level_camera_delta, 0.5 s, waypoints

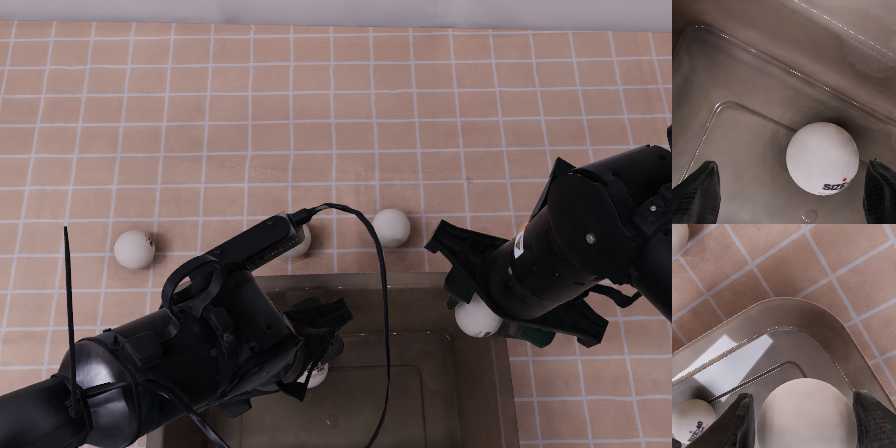R 123 578 174, -17 98 3, 85 16 -49, 39. L -50 639 143, 6 99 13, 86 -12 49, 61. Camera 709, 0 92 40, 100 0 0

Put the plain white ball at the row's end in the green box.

R465503454508505493496 L471446514499517504501
